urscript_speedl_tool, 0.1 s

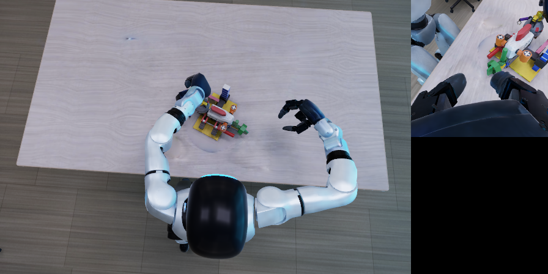R 264 803 241, -77 59 -24, -29 -1 96, 31, tips -18 70 128, -17 109 126, -51 51 54. L -67 899 378, -65 75 10, 65 48 59, 84, tips 11 33 126, 10 132 134, 43 43 56. Camera 996, 0 97 23, 100 0 0

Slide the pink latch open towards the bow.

speedl(in_tool([0.000, 0.000, 0.000, 0.00, 0.00, 0.00]), a=5) # right
rq_move(157) # right
set_thumb([0.000, 0.000, 0.000]) # right
set_index([0.000, 0.000, 0.000]) # right
set_middle([0.000, 0.000, 0.000]) # right
speedl(in_tool([0.007, -0.005, 0.008, 0.00, 0.00, 0.00]), a=5) # left
rq_move(11) # left
set_thumb([0.000, 0.000, 0.000]) # left
set_index([0.000, 0.000, 0.000]) # left
set_middle([0.000, 0.000, 0.000]) # left
